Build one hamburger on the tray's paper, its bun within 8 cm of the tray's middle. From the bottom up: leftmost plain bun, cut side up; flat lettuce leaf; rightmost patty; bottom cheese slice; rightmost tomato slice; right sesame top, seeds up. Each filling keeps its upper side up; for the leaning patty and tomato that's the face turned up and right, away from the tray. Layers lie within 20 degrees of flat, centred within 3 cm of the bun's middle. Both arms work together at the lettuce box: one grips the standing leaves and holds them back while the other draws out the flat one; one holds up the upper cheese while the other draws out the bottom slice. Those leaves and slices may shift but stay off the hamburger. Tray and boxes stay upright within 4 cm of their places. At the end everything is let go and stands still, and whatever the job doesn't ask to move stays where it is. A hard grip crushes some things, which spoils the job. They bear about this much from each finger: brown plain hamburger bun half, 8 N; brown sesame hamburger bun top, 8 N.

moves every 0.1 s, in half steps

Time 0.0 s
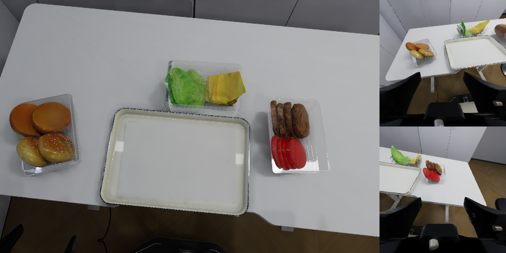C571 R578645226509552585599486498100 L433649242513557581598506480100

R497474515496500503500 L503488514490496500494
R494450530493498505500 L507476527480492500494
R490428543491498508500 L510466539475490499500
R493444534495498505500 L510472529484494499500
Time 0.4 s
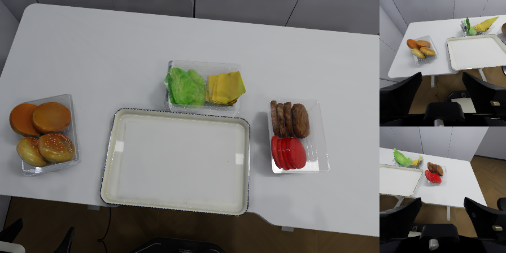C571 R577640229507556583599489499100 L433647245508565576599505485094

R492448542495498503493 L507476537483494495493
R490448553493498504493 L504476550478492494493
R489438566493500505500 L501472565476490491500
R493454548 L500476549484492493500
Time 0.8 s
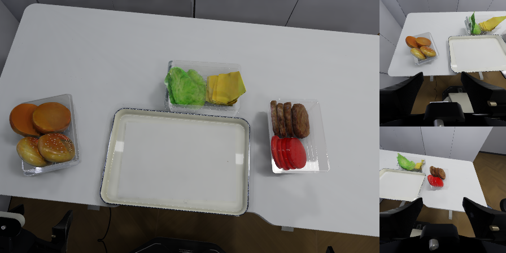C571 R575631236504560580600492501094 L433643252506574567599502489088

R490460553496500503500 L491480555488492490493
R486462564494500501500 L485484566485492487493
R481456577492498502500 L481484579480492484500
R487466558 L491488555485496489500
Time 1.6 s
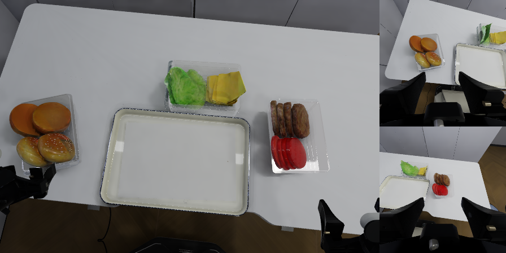C571 R569621256500568574600496503088 L424641273509584554599488503077

R480484563496500501500 L469502549493494487495
R473488571496500501500 L462508553493494485495
R468490584494498501500 L451508561493492483500
R478492562 L466508546493494487500
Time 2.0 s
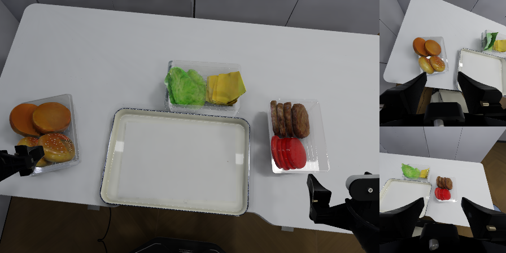C571 R564620266499571571600498504088 L417643281512586550598481509072

R476496562498500500494 L463512540495494485495
R469502569496500501494 L454514544497494484495
R463500581496500501500 L441518551496492482500
R474500562 L460512536497494486500
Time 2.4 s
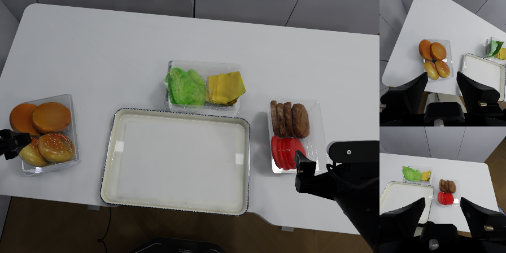C571 R559621276498574568600499504083 L408646288516586548595474515068

R471508561498498500500 L460514533499494486500
R466512566498498500500 L450518535499494486500
R458514578496498501500 L438526539499492484500
R469512559 L457518529500494488500
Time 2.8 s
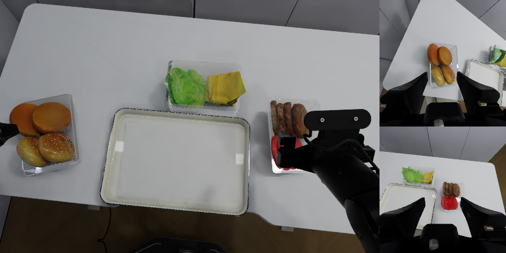C571 R554624286497576564600500505083 L399650293519586547593468520068

R468516555498500500494 L456520525502494487492
R463520560498500500494 L446524527501494485492
R457526572496500499500 L435530529503492483500
R468520555 L455522521502494487500
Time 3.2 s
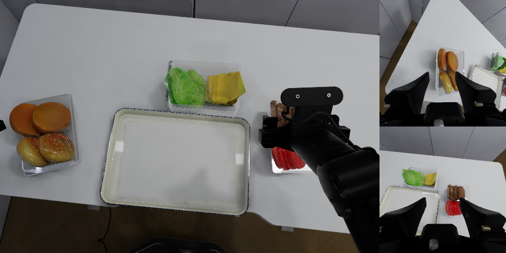C571 R548628295496579562600501506077 L390655296522585548589462526060

R467524551 L480508512502498491500
R462528555498500498500 L498496509
R456536566498498500500 L504494507
R469526549 L503496505
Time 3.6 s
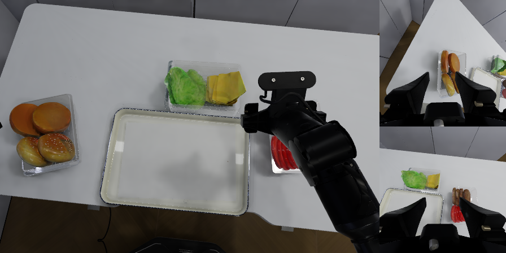C571 R542634303496581559600500506077 L388656297523584549588461526060

R466530546500498498494 L505496505
R459536549498500500494 L503496504
R456540554
R465534542498500498500
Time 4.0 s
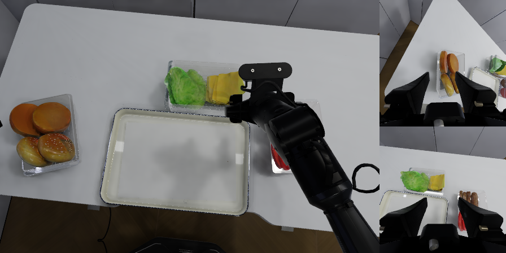C571 R535640309496582557600501506072 L388655298525584549588459525060

R473528536
R476524531
R479524529500500498500
R481522526
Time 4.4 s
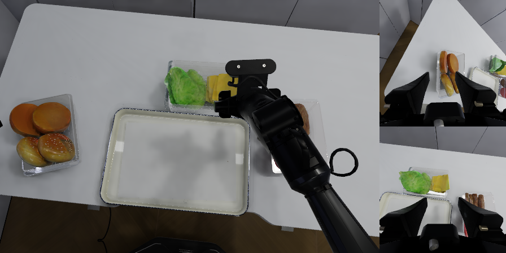C571 R532645313496583555600501506072 L388655298525584549588459525060

R484518524
R485514519
R487510517
R487510519502498500500
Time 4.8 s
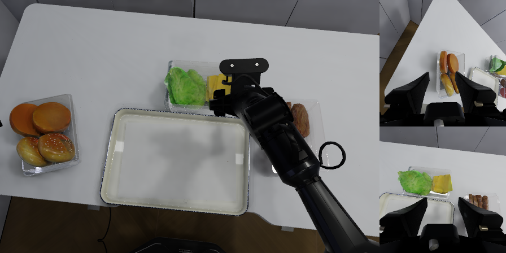C571 R529648315496584554600501506072 L388655298525584549588459525060

R487510519
R489510518
R491506514
R492502510
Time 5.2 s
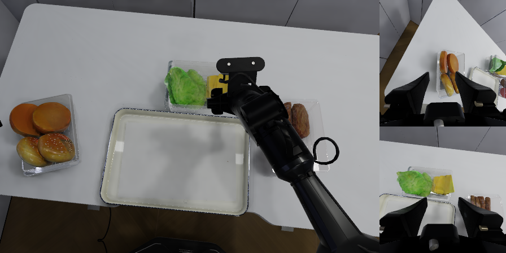C571 R528650316496584554600501507072 L388655298525584549588459525060

R495500507
R496498509
R496498509
R497498507
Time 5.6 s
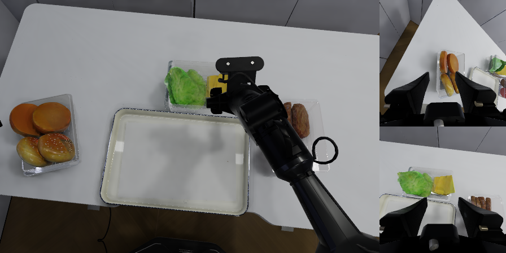C571 R528649317496584554600501507072 L388655298525584549588459525060

R497500507
R499500504
hold
hold
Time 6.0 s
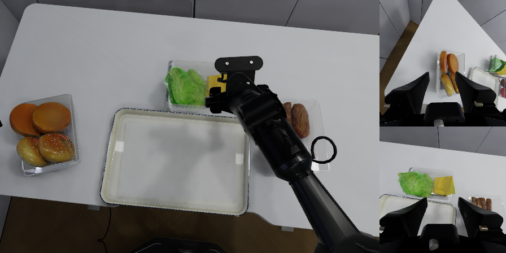C571 R528650317495583555600501507072 L388655298525584549588459525060

hold
hold
L507526515498502498479
L512544528497504495479
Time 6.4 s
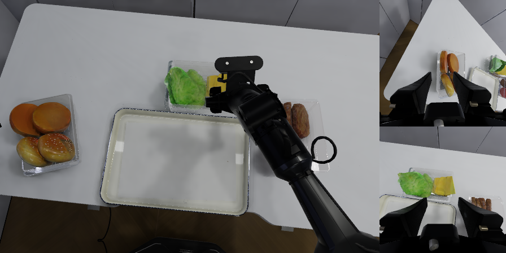C571 R528649317496583555600501507072 L388657298526584548587458525045

L513554534496504493489
L515548532499504494500
L514540528499502496495
L513534522499504496495
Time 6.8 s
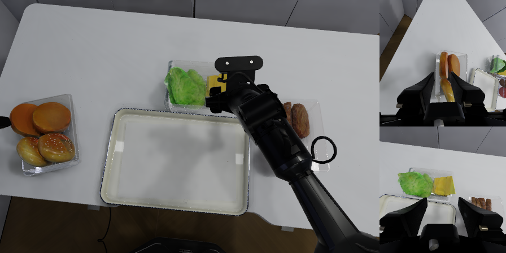C571 R528649317496583555600501507072 L390664303531583546586455524036

L514532518
L511526514497504496500
L508518511
L508516509
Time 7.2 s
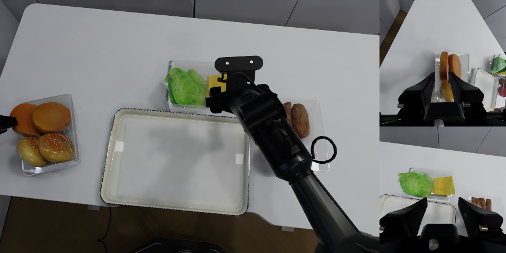C571 R528649317496583555600501507072 L391668304534583544585453524035

L508512511500502498500
L511514512500504498500
L511516514499504496500
L509510513
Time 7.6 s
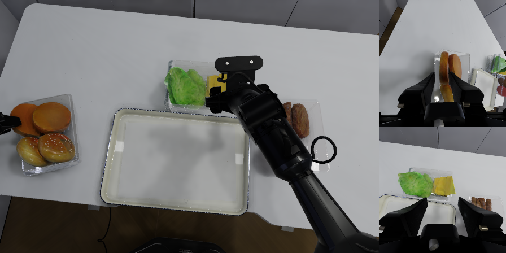C571 R528649317496583555600501507072 L392670305536583543584451523035

L504506509
L504502507
L503500505
L503500505
L503500505
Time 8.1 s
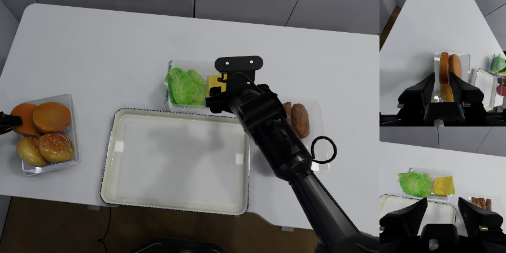C571 R528649317496583555600501507072 L393671306537583543584451523035

L501500506
hold
hold
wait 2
L500500500500500500495
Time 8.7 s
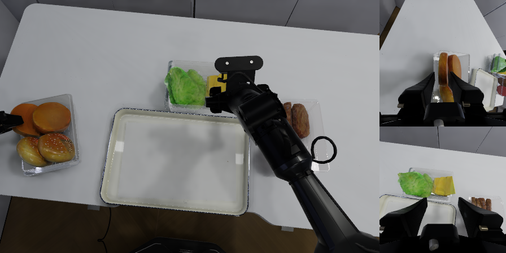C571 R528649317496583555600501507072 L393671306537583543584451522035

L500500500500500500495
L500500500500500500495
L500500500500500500495
hold
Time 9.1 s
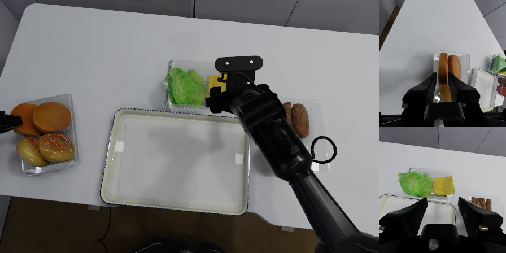C571 R528649317496583555600501507072 L393671306537583543584451522026

hold
hold
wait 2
L500500500500500500495
hold
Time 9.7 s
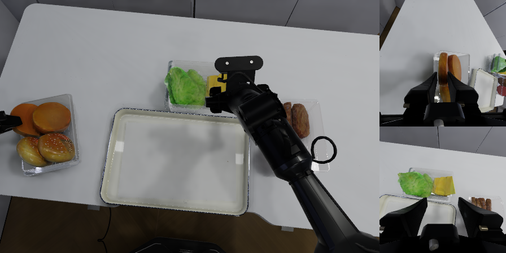C571 R528649317496583555600501507072 L393671306537583543584451522024

hold
hold
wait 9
L500500500500500500495
L500500500500500500495
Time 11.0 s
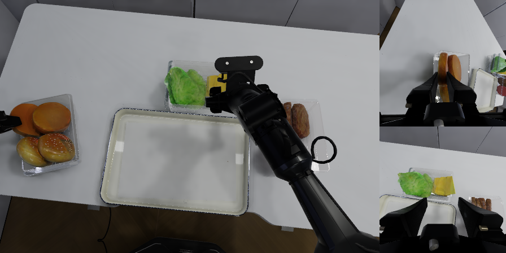C571 R528649317496583555600501507072 L393671306537583543584451522019

hold
hold
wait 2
L500500498500500500495
L500500500500500500495
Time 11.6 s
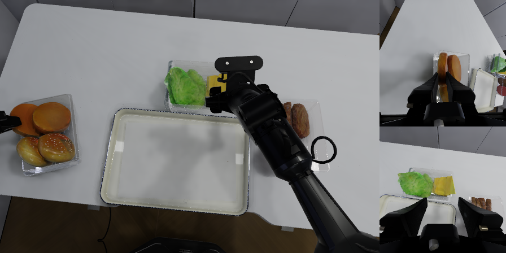C571 R528649317496583555600501507072 L393671306537583543584451522017

hold
L500500498500500500509
hold
hold
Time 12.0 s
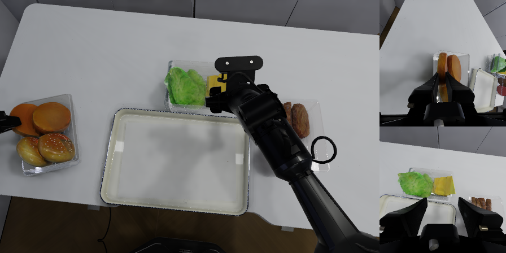C571 R528649317496583555600501507072 L393671306537582543584451522016

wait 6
L489476498501498504500
L476454495504494509500
L479436498510496518500
L484428499515498524500
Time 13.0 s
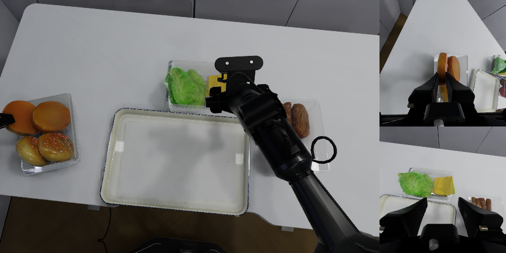C571 R528649317496583555600501507072 L391665306532583546587455521016

L498428502522504530500
L507432507527506535500
L515436503529510541500
L523440502529512541500
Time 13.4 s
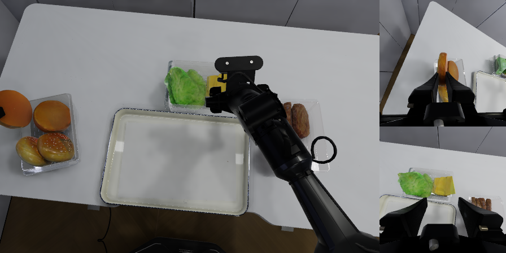C571 R528649317496583555600501507072 L392654307518580557595470512016

L531444500526514540500
L535450499524516540500
L545460499520520539500
L551470500518524537500
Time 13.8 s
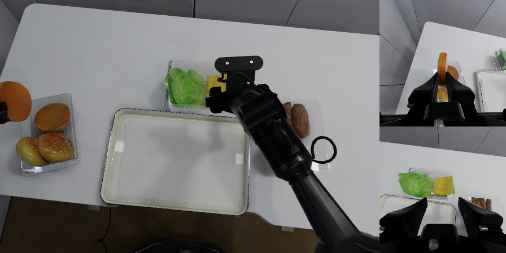C571 R528649317496583555600501507072 L399646308508574567599490499016

L563482500513528536500
L573492500509532535500
L581500496507536535500
L582504494507536535500
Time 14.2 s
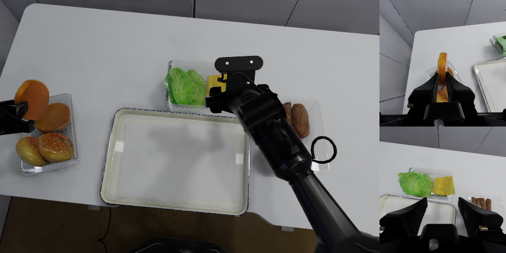C571 R528649317496583555600501507072 L411645308508572569598509480016

L580504490509538535500
L579502488509538533500
L579500486511538533500
L578500484513538532500
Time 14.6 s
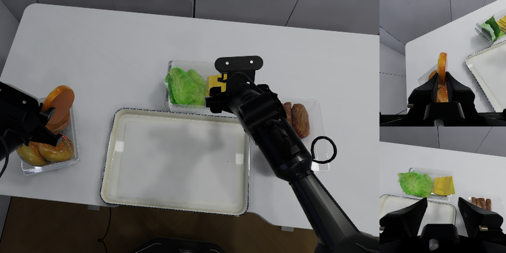C571 R528649317496583555600501507072 L426647306512571570587526459016

L576500481515538532500
L573498479514538530500
L571496476516538529500
L570496474518540527500
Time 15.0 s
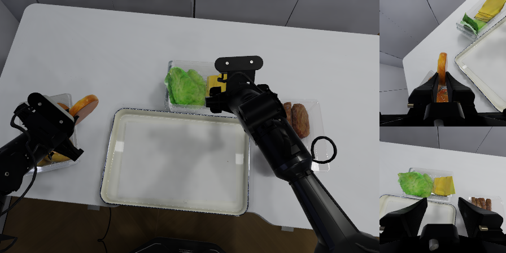C571 R528649317496583555600501507072 L439647302517568571570542443016

L568498474520540527500
L569500476522538528500
L566504485522538528500
L564506491522536528500
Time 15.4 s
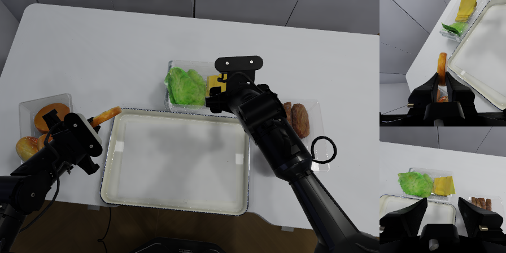C571 R528649317496583555600501507072 L450649298524564573548557433016

L561510498522536528500
L562514504522536528500
L565518507522536528500
L569524509520536529500
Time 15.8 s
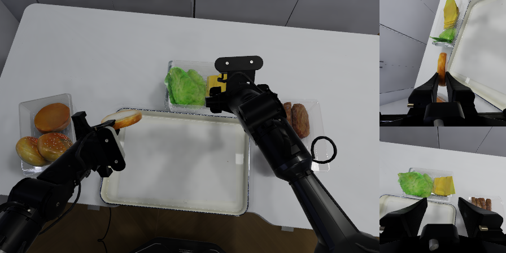C571 R528649317496583555600501507072 L460650298530561574527569433016

L576524501521538524500
L581524496521540522500
L583524487520540516500
L586522483519542515500
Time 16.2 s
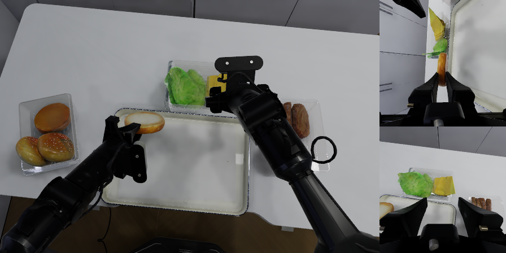C571 R528649317496583555600501507072 L474655297540557572499579438016

L560514486515530511500
L562514482514530509500
L566516474516534509500
L558514476514530507500
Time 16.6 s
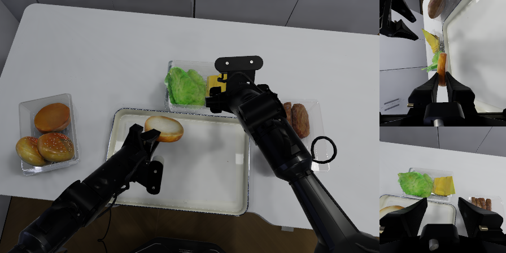C571 R528649317496583555600501507072 L484657294549554568484583446016

L559522470514530507500
L564528465514534507500
L553526469511528506500
L538536478511520502500
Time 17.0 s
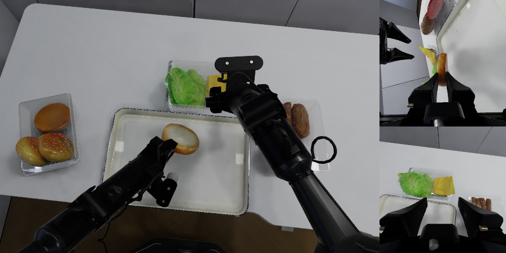C571 R528649317496583555600501507072 L492661290557553563473585454016

L528544486513516504500
L522546489511512502500
L519538492511510502500
L515530493508508500500
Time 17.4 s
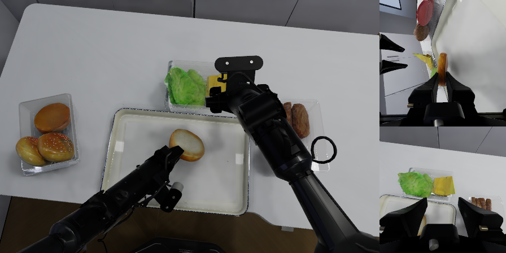C571 R528649317496583555600501507072 L496669288561551561466586462016

L511520494506506499500
L507518496
L505516497
L505518497
